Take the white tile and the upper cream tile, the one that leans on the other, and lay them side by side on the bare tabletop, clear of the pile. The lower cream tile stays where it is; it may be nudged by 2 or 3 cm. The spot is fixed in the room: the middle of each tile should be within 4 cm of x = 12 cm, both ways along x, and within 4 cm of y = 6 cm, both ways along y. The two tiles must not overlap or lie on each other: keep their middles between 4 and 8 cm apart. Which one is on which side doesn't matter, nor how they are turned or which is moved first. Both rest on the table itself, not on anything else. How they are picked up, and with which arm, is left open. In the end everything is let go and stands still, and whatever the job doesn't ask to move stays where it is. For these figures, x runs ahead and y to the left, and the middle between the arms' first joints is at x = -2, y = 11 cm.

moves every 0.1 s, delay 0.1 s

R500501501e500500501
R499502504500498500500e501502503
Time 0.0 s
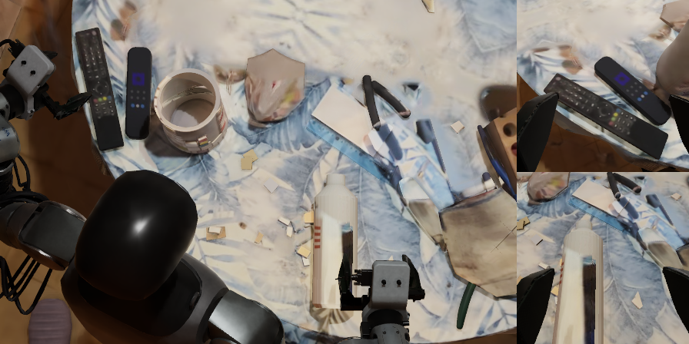C581 R541780265498560580600505499082e517776207 L424783335559560554568499427082e395781282

R498504509501496501500e502504506
R498506514502494501500e504506509
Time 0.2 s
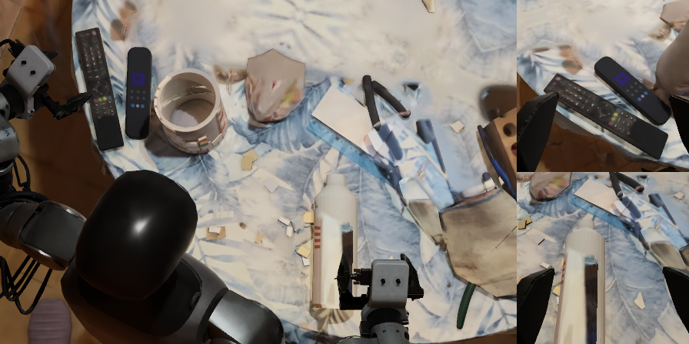C581 R540781267496560580600506501082e517776208 L424783335559560554568499427082e395781282

R497509518502492501500e505507512
R494511523502489501500e506508515
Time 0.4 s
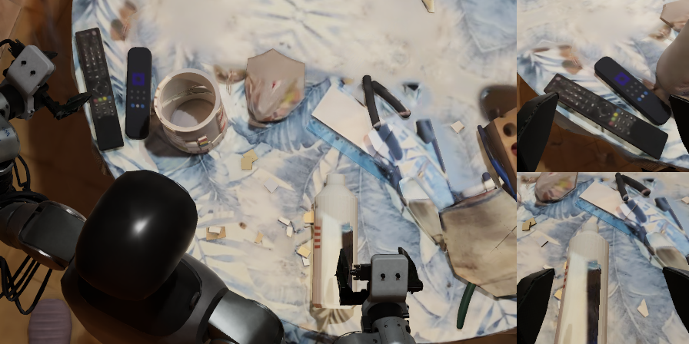C581 R539782269491558581600507506082e518778210 L424783335559560554568499427082e395781282

R492514527501487501500e507509518
R488516531501485500500e508510521
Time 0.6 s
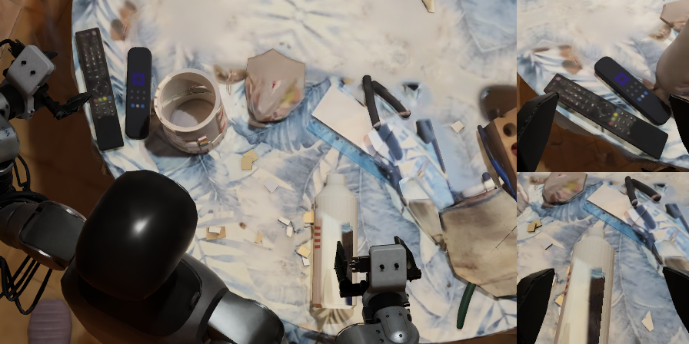C581 R538784274484557581599508514082e519779213 L424783335559560554568499427082e395781282

R484518534500483499500e507510524
R479519536500480498500e508509526
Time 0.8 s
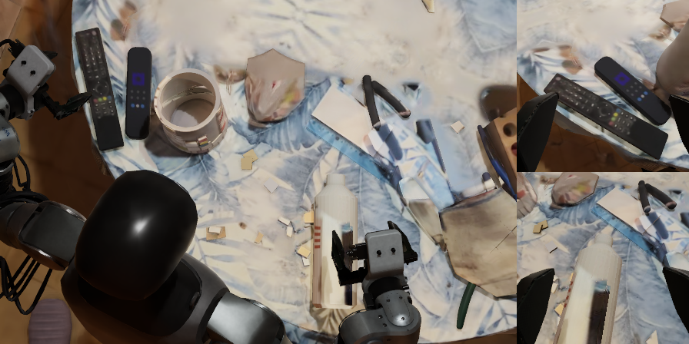C581 R535787280476556579597508523082e520781217 L424783335559560554568499427082e395781282

R474520538499478497500e508508528
R469521538498476495500e507507530
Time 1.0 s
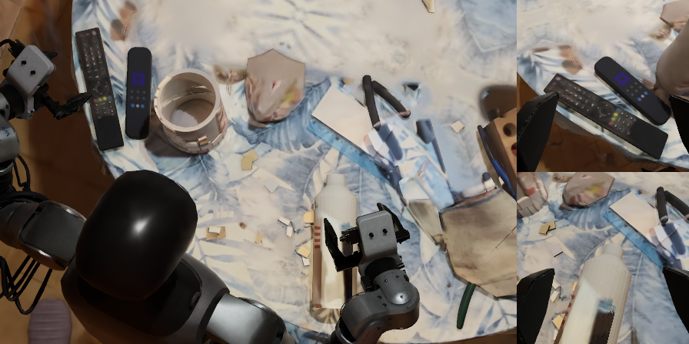C581 R531791286467557576593508535082e521782222 L424783335559560554568499427082e395781282

R465521537498474493500e507506531
R462522535498472491500e506504532
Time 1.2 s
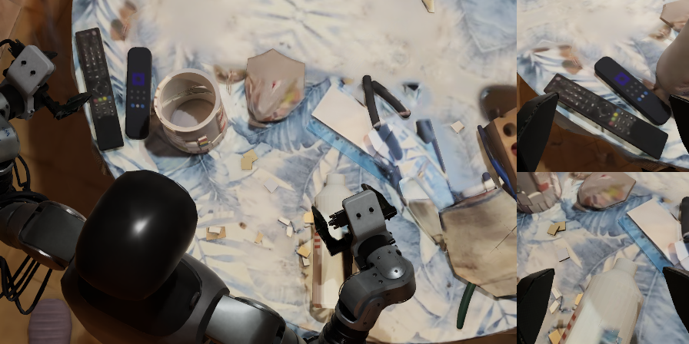C581 R525794293458558570588505548082e522784227 L424783335559560554568499427082e395781282

R459522532498471489500e505502532
R457522528498470487500e504501532
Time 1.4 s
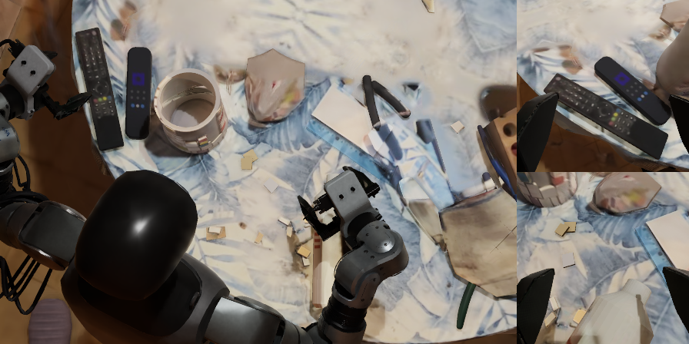C581 R518798298450561561578501562082e523784232 L424783335559560554568499427082e395781282

R457522523498469485500e503499532
R458521519498469484500e502497531
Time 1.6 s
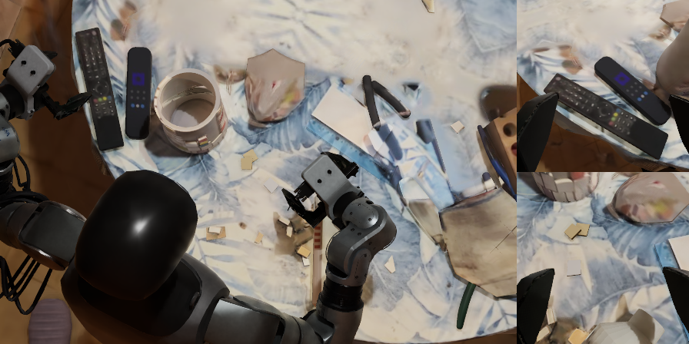C581 R511802303445566551566497575082e524784238 L424783335559560554568499427082e395781282

R461521515498470483500e502496530
R465520511499471483500e501495528
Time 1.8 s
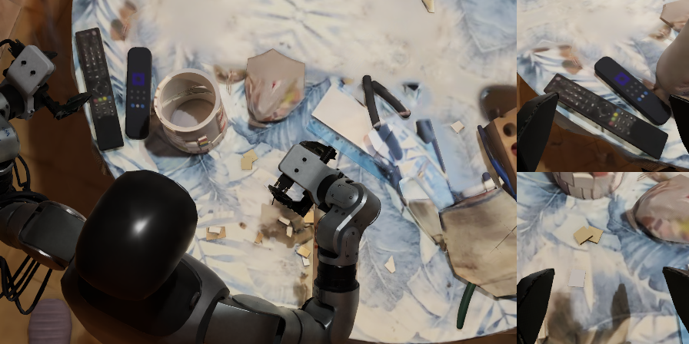C581 R504806305444572540551492586082e524784243 L424783335559560554568499427082e395781282

R470519507500472483500e500495525
R475517504500474483500e500494523
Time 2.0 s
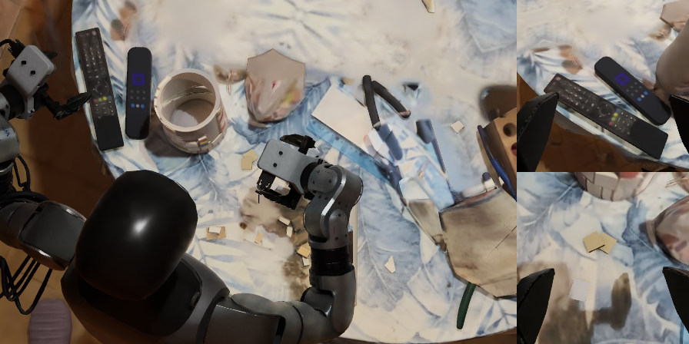C581 R499810306445578530535490593082e524783247 L424783335559560554568499427082e395781282

R480514503500477484500e500494521
R484512503501480485500e500494518
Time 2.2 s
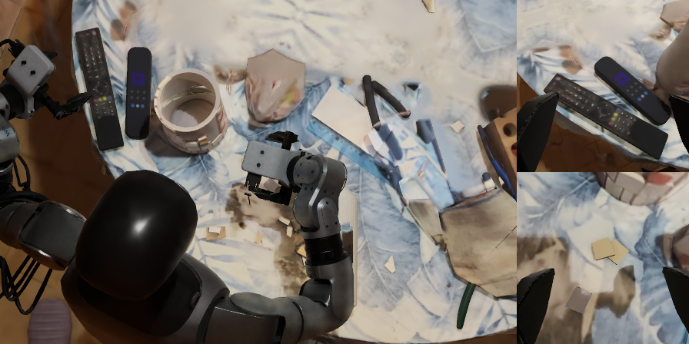C581 R495813306449583522521488597082e524782250 L424783335559560554568499427082e395781282

R488509502501483488500e499495515
R492506502502487491500e500495512
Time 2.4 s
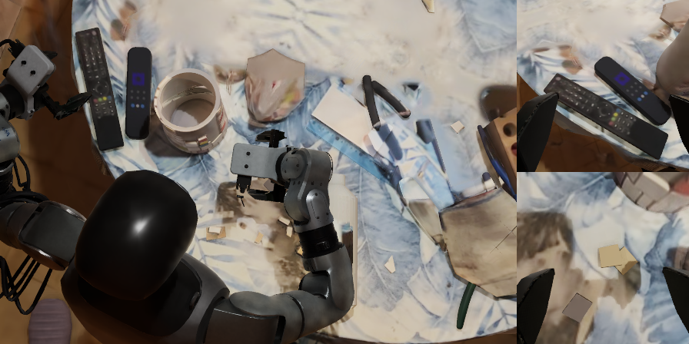C581 R493816305453587516510487599082e524781253 L424783335559560554568499427082e395781282

R495501503502491494500e500496509
R498497505503495496500e500497506
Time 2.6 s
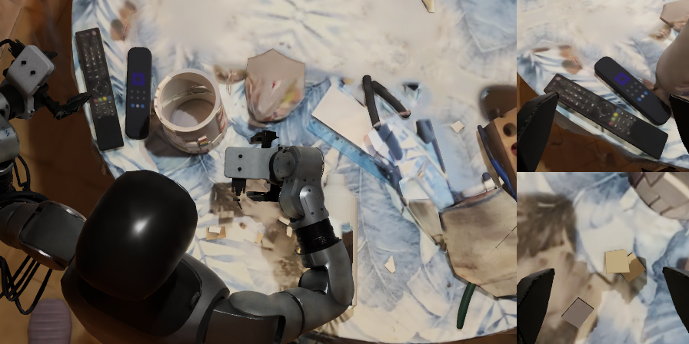C581 R492817305455589513504488599082e524781254 L424783335559560554568499427082e395781282

R499494507503498498500
R499494506503499499500
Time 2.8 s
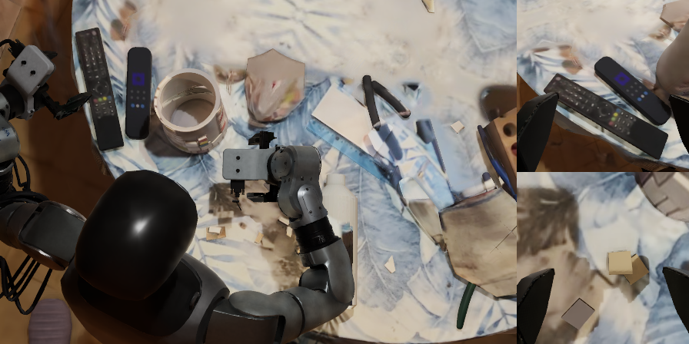C581 R492817305456589513503487599082e524781254 L424783335559560554568499427082e395781282

R499493506503499499500
R499493506503499499500
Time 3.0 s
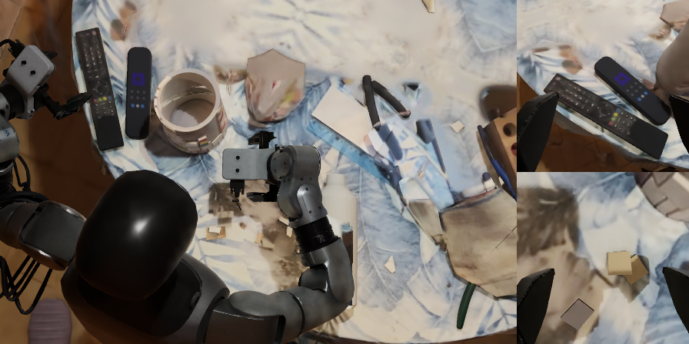C581 R492817305456589513503487599082e524781254 L424783335559560554568499427082e395781282

R499494505
R499497503
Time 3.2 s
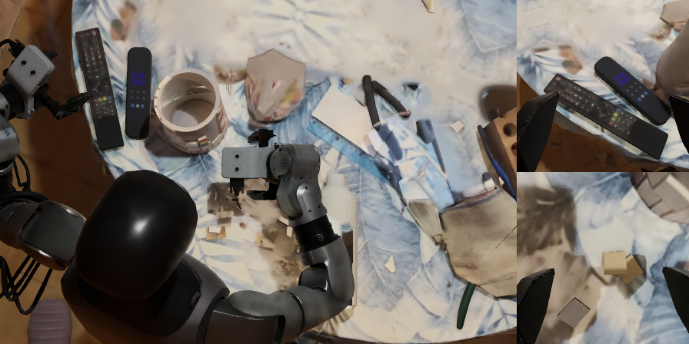C581 R492816306457589514502486599082e524781255 L424783335559560554568499427082e395781282

R499498502
hold
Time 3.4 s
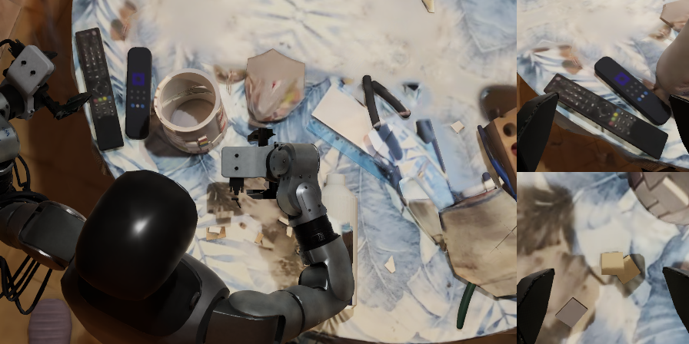C581 R492816306457589514502485599082e524781255 L424783335559560554568499427082e395781282

hold
hold
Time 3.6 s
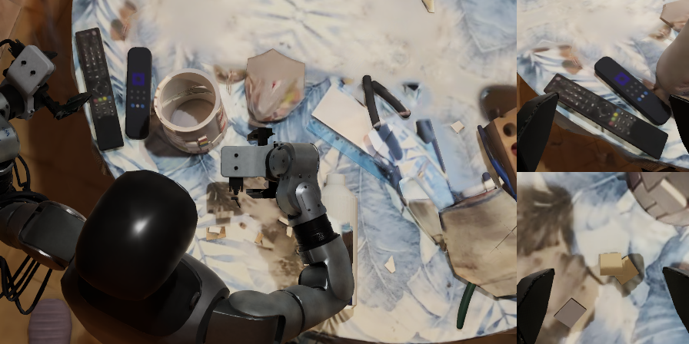C581 R492816306457589514502485599082e524781255 L424783335559560554568499427082e395781282

hold
R500501501500500500460
R500502502500500500460
